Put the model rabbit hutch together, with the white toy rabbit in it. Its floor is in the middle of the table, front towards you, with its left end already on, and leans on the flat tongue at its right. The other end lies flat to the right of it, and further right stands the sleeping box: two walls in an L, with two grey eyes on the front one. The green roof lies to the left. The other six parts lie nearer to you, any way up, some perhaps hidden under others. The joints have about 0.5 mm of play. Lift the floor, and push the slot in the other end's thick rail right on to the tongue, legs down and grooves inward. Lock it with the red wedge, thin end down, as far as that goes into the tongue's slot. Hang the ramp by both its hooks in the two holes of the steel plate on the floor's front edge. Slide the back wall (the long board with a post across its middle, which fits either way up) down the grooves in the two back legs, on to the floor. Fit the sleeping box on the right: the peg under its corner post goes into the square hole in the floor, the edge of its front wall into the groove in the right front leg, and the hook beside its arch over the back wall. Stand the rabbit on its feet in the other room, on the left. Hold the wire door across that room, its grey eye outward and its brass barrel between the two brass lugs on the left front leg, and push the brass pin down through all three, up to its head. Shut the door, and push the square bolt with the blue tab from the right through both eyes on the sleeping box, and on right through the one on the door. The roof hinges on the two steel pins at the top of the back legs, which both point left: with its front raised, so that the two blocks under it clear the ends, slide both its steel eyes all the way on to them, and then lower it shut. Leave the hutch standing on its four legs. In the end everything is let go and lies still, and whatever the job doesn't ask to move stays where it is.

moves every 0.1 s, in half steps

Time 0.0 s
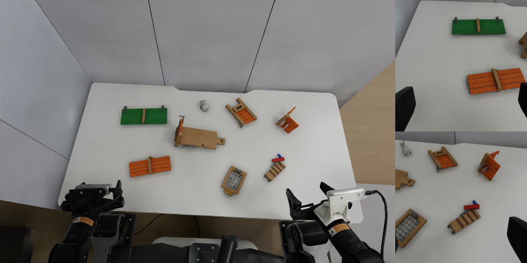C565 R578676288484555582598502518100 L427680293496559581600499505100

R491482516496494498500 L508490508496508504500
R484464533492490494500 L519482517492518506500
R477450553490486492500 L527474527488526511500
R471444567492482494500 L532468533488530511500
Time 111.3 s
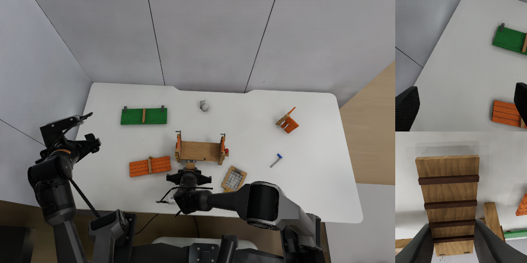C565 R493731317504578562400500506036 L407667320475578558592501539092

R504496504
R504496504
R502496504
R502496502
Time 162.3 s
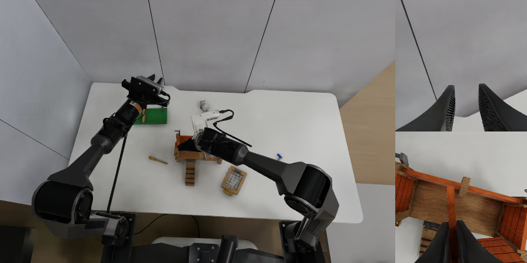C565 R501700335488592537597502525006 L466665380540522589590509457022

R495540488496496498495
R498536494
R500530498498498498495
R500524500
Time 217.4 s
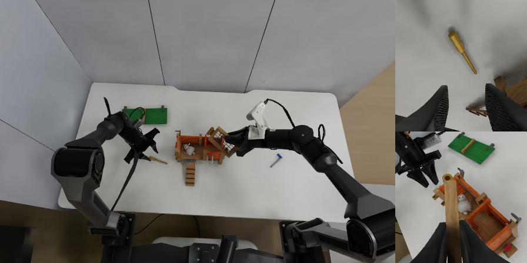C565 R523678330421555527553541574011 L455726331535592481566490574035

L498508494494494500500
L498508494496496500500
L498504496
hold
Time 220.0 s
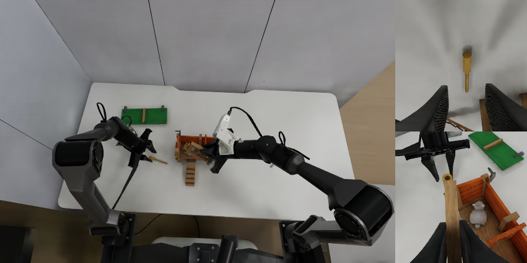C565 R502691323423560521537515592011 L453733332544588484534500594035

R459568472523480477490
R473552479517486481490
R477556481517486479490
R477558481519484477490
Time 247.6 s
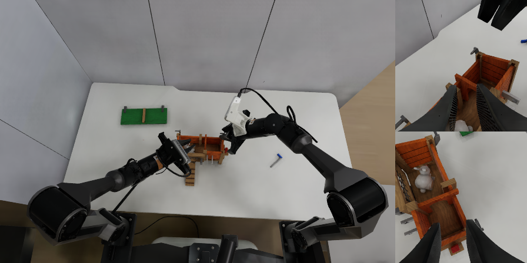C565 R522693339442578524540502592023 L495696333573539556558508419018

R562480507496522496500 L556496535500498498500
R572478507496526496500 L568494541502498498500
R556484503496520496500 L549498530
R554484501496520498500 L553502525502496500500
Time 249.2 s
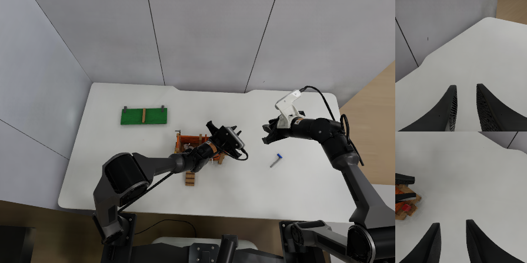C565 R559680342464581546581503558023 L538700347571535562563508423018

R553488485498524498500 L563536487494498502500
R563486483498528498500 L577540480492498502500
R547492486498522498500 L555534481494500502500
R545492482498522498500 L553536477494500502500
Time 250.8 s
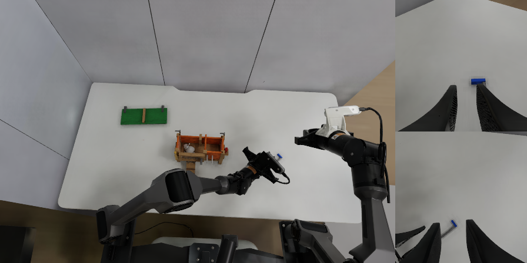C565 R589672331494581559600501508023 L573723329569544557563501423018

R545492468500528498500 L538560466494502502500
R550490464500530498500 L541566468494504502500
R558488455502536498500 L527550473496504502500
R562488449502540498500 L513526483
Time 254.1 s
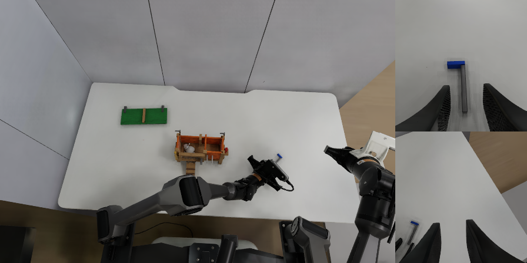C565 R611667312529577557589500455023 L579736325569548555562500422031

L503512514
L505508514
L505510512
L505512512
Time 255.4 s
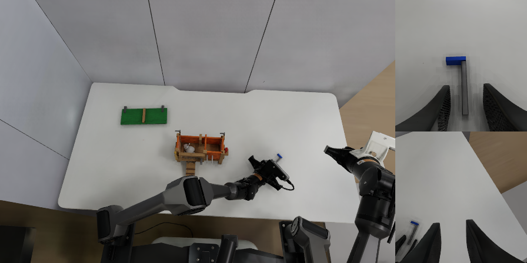C565 R611667312529577557589500455023 L580740326568548556563500423031

L498500504
hold
hold
hold
L500498500500500500469
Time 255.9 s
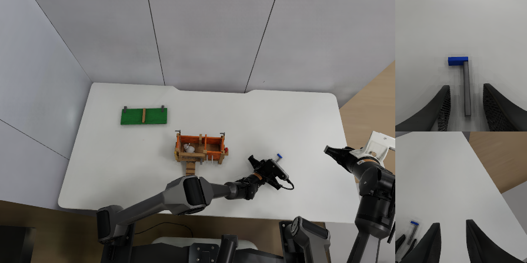C565 R611667312529577557589500455023 L580740326568548556564500423031

L500498500500500500469
L500500500500500500483
hold
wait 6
L500500500500500500532
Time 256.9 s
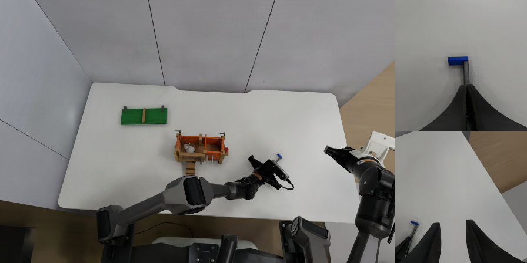C565 R611667312529577557589500455023 L580740326568548556564500423005

L500498500500500500532
L496484494500500500522
L491470488
L487460487
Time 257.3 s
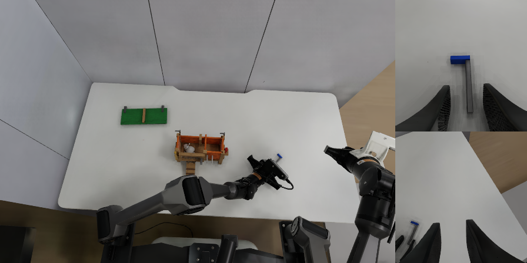C565 R611667312529577557589500455023 L579738326567549556564500423031

L489452486
L495464488
L500478490
L502490490
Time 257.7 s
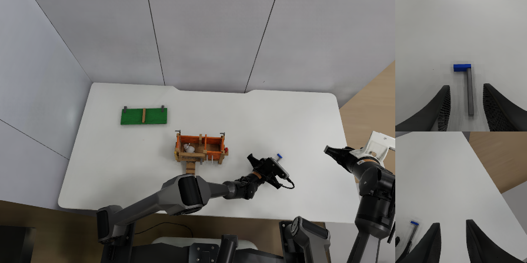C565 R611667312529577557589500455023 L578734326567548556564500423031

L500494490
L502494490
L502492492
L502492496
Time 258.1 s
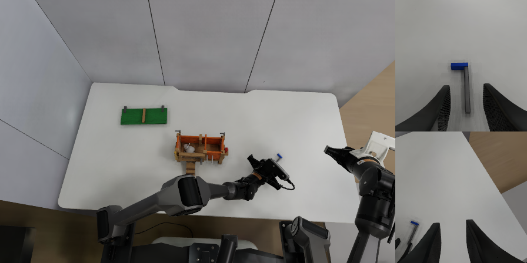C565 R611667312529577557589500455023 L578733325568549556564500423031

L500496500
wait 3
L506508510
L511516518
L511516518
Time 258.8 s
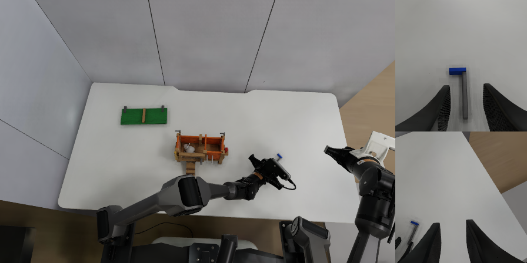C565 R611667312529577557589500455023 L580733325568547556563500423031

L511526520
L511530520
L509530516
L507530514
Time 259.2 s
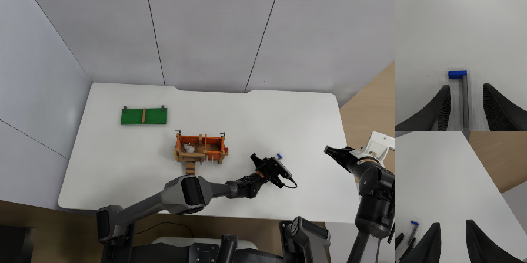C565 R611667312529577557589500455023 L582735327568547556563500423031

L505530512
L505530512
L503530512
L500526510
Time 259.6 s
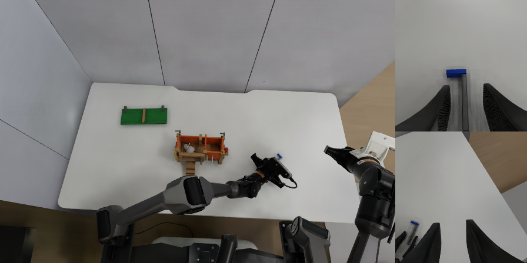C565 R611667312529577557589500455023 L583737328568547556563500423031

L498522510498498500500
L498520508
L498518506
L498516506
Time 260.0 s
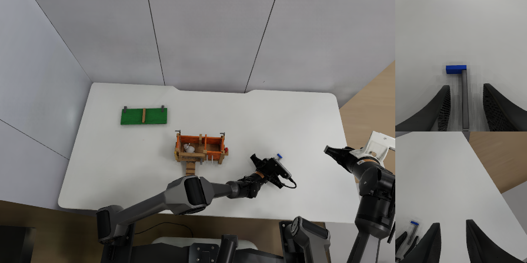C565 R611667312529577557589500455023 L583739328568548556564500423031

L498512508
L498510508
L498510508
L498510508
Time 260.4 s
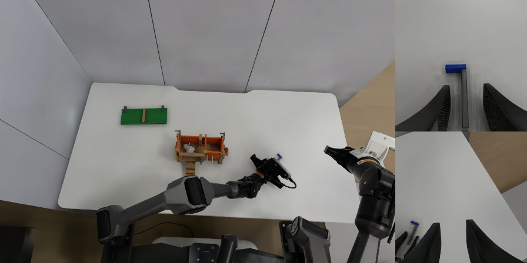C565 R611667312529577557589500455023 L583739327568548556564500423031

L498510508
L498506506
L500502504
hold
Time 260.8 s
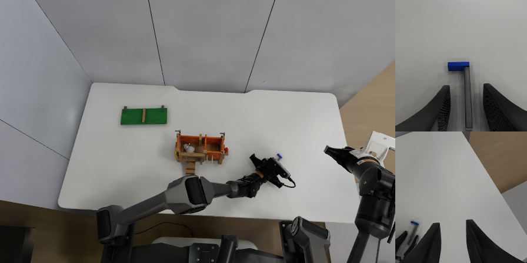C565 R611667312529577557589500455023 L582741328568548556564499423031

hold
hold
hold
hold
L500500500500502500474
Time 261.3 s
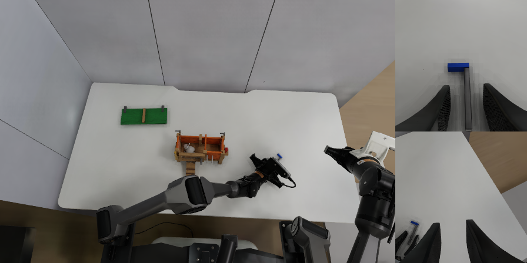C565 R611667312529577557589500455023 L583740328568548556564499423025

L498500500500502500474
L498500500500500500487
hold
hold
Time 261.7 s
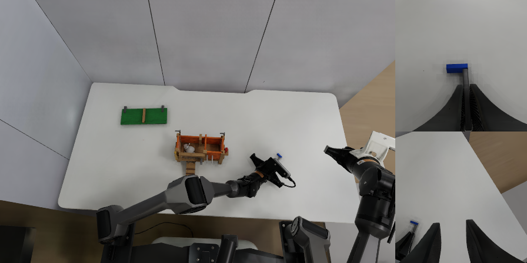C565 R611667312529577557589500455023 L583740329568547556564500423005

hold
L498500498500500500506
L498502498
hold
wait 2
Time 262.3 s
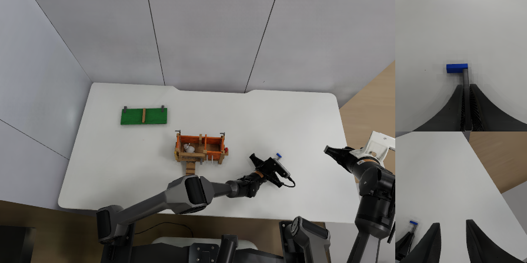C565 R611667312529577557589500455023 L582740329568547556564499423005

L500472498500502502490
L498440498
L502442498
L493430516510504502496
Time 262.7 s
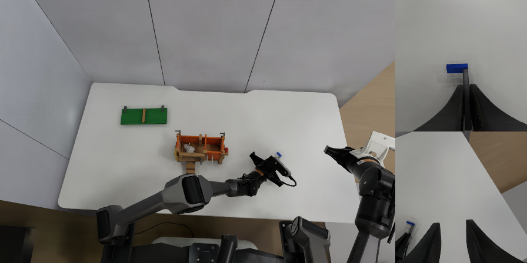C565 R611667312529577557589500455023 L581735329567548556564501423005

L481428531522508507496
L476436535524510509496
R490500510498492498500 L470430543531510511496
R481500519498482498500 L464424550533510512496
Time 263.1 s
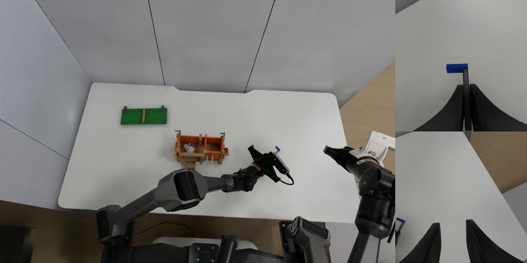C565 R610667313528577557590500457023 L576727333567546558559514420005

R481500521498482498500 L470432545531508511496
R473498529498474496500 L468428544533510510496
R462496538498468496500 L462424542535510512496
R468496538498470496500 L468434536530508509496
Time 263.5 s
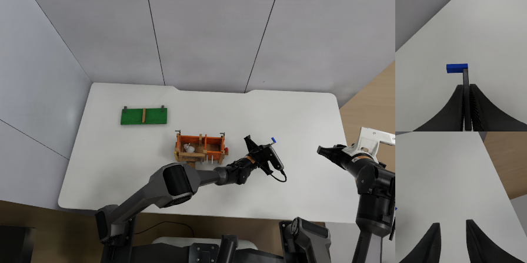C565 R605667316521578560596497471023 L570719339567543560551531420005

R464498540498468496500 L462430538533508510496
R456498544498464496500 L456426536537510512496
R464496538500470496500 L463438530531508511496
R458494540500468496500 L461432530533510510496
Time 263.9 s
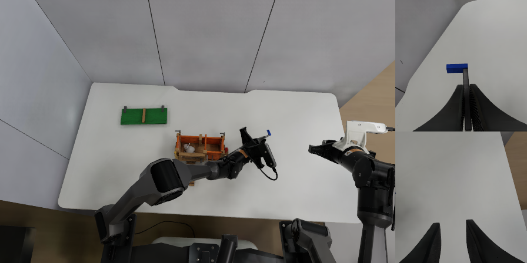C565 R598667320511579560599495488023 L563711344568539562543547423005

R450496542500464496500 L453428530537510512496
R460496536502470496500 L463440524530508509496
R454496536502468496500 L459436524533510510496
R444496539502462496500 L451434522535512514496
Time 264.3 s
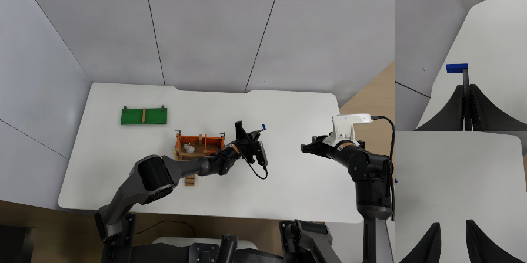C565 R592668324503580561600493504023 L557705347569536563536559428005

R455496532502470496500 L463444518529508511496
R451498530502468496500 L459442514531508511496
R441498533500464496500 L449438514535510512496
R426498534502456494500 L438436509541514518496
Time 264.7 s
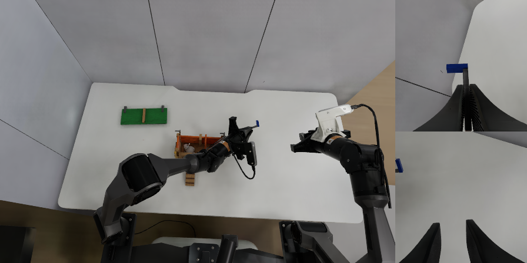C565 R582669329492581558596491526023 L548698348571532563522574437005

R420498534502454496500 L434432507545516520496
R417500528504452496500 L432436501545516520496
R415500526504452496500 L432440497543516520496
R411500520504452496500 L433444489543516520496
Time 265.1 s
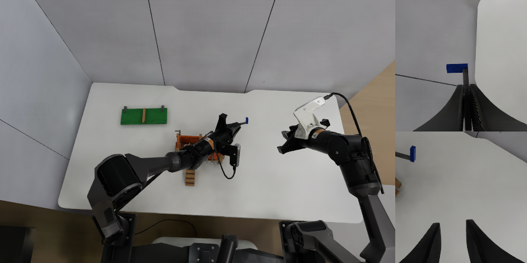C565 R568670331478582553585489552023 L535690348573528562506588453005

R411500518504452496500 L435448485543516520496
R408502512506454496500 L437454479543518520496
R408502508506454496500 L437458475543518522496
R406502504506454498500 L438464467541518522496
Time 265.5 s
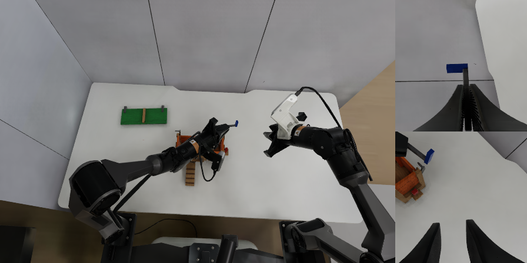C565 R554671332467582547568486572023 L524686343576526559488596473005

R406502500506454498500 L438468465541518522496
R436500503506468500500 L459474478529512513496
R436500499506468500500 L461478474529514513496
R426500494506464500500 L454480468531514515496
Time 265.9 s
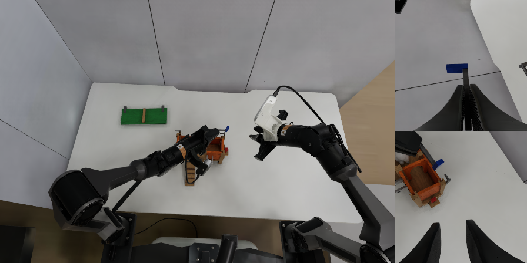C565 R542672330459582540551484585023 L515684337578526556476597490005

R438500497504472500500 L465482474527512511496
R434502491504470500500 L464486468529514513496
R427502487506466500500 L458488460531514515496
R439502489506472500500 L466488468525512511496
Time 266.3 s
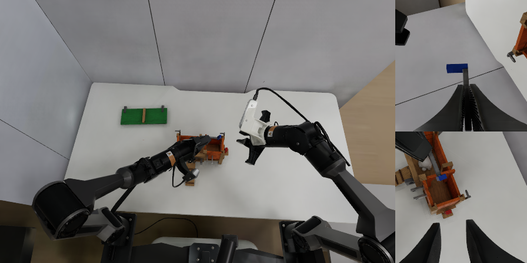C565 R532673327453582533534482592023 L508684331581526553467594505005

R437502487506470500500 L468494463525514513496
R437502485506472500500 L468494463525514513496
R437502485506472502500 L468496461525514513496
R456500492504482502500 L481494477518508507496
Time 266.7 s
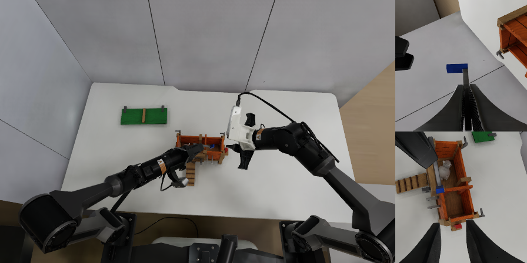C565 R523674323449582527519480596023 L503685324583527549459590518005

R464504498502486502500 L494488492512504501496
R466506500502490502500 L500484502508502498496
R464510500502490502500 L502484504504500496496
R468508502504492502500 L502484504
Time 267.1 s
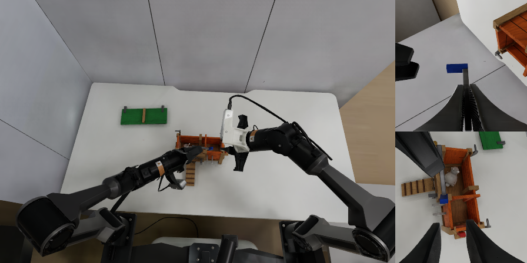C565 R519676322448582524513480597023 L502686323583527549458588521005

R472508503504492504500 L502484504
R474506503502494504500 L502486504
R476508503502494502500 L502490504
R476512499500494500500 L502492504
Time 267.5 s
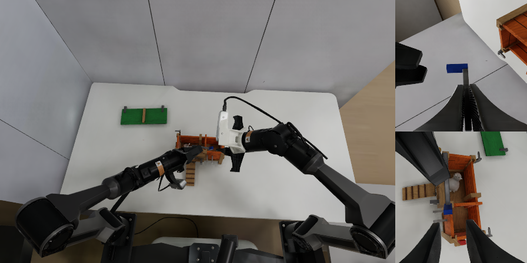C565 R516677322446581523509479597023 L502684323583526549459589522005

R478510501 L500494504
R484506503 L500496504
R488502505
R492500506
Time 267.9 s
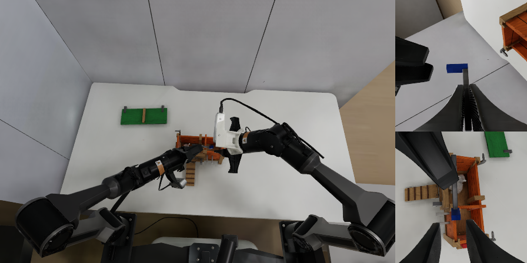C565 R514678321446581522508479598023 L502684324583525549460589522005

R492500506
R492500506
R492500506
R494500506
R496498504
R496498502
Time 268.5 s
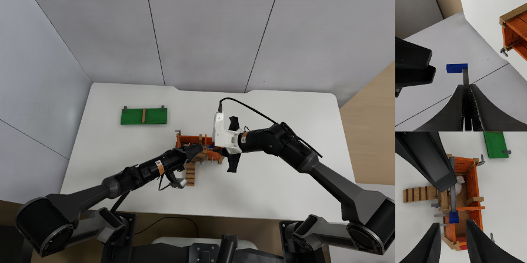C565 R514678322446581522508479597023 L502684324583525549460589522005

hold
hold
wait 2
R494508502498502502500
R488514505496506502500
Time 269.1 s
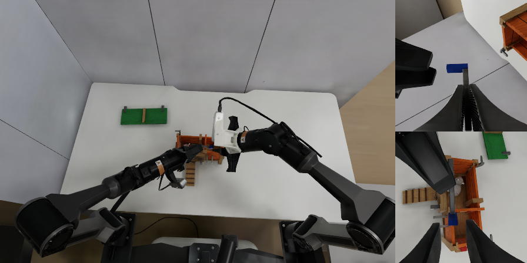C565 R513678322445581522508479597023 L502684324583525549460589522005

R486518507496508504500
R488520505496506502500
R492520502
R494522500
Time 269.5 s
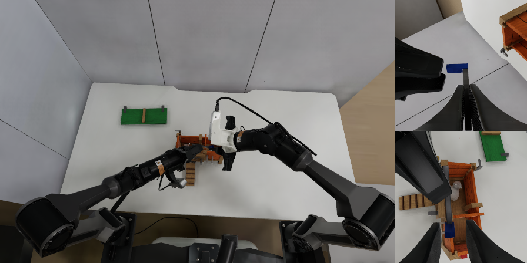C565 R511680324445580523511479597023 L502684324583525549460589522005

R494522500
R494524500
R496518498
R500514496
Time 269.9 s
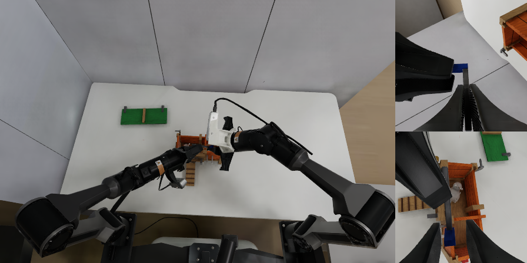C565 R509682324445580523511479597023 L502684324583525549460589522005

R502510496
R504508496
R504508494
R504508494
R502506496
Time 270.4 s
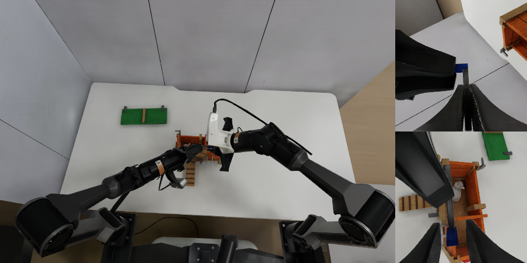C565 R509683324445580523511480597023 L502684324583525549460589522005

R502504498
hold
hold
hold
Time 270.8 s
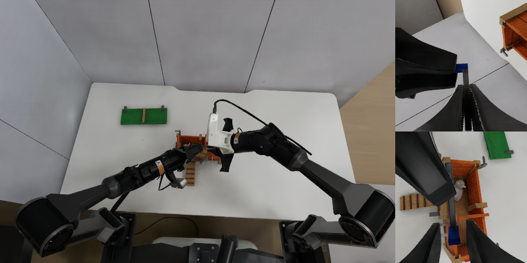C565 R510684323445581522511480597023 L502684324583525549460589522005

hold
R500498500500500500483
R500498500500500500483
R500498500500500500493
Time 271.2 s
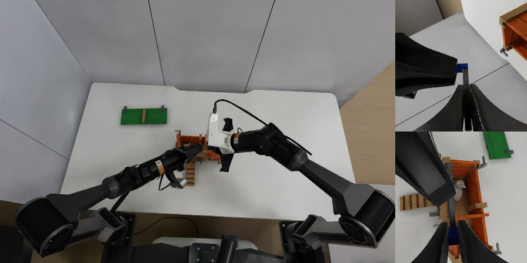C565 R510684324445581522511480597010 L502684324583525549460589522005

hold
hold
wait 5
R500500500500500500491 L500500500500500500532
R500500500500500500491 L500500500500500500532
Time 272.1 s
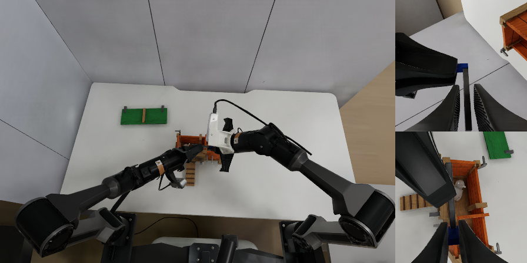C565 R510684324445581522511481597009 L502684324583525549460589522022

R500498500500500500491 L500500500500500500522
hold
hold
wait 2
L477496485
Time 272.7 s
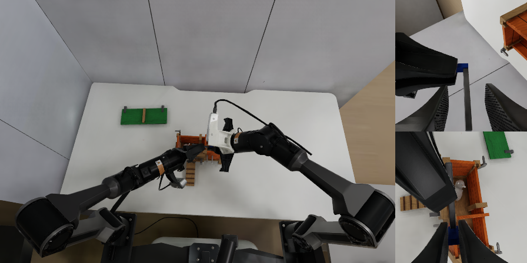C565 R510684324445581522512481597009 L502683324583525550460589522035

L453490472
L445492487492492496500
L448500506482486493500
R516528499498500490491 L459504532471476487500
